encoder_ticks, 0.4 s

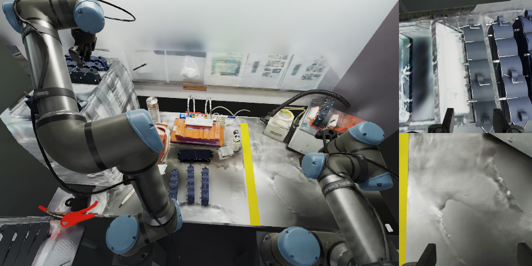R joints -90 -58 -130 -71 91 -1, 311 -440 234, 21 0 -98, 0 -100 0, 88. L joints -62 -102 -53 -101 111 -53, 551 552 532, 4 43 -90, 99 -13 -1, 47. Camera -125 52 947, 63 1 -77, 6 -100 3
1021,1386,566,1239,3080,2041,88,1340,886,1441,895,3307,1446,47

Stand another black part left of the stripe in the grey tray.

1021,1386,566,1239,3080,2041,88,1229,1020,1294,915,3289,1486,56
